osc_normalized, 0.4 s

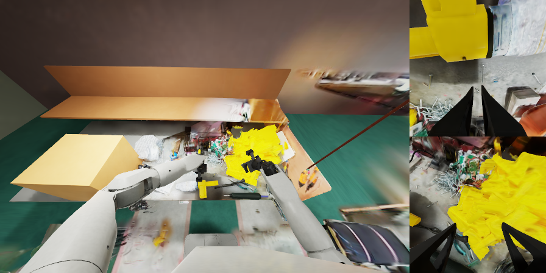R 567 -252 192, 61 21 -76, 44 -89 11, 89. L 554 94 48, 0 1 -100, 4 100 1, 15. Base. Camera 159 59 943, 66 0 -75, 0 -100 0

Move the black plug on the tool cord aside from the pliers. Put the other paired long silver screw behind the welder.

[-0.112, 0.330, -0.053, -0.156, 0.233, 0.663, -0.98, 0.036, -0.592, 0.054, -0.024, 0.004, -0.245, 0.47, 0.000, 0.000, 0.000]
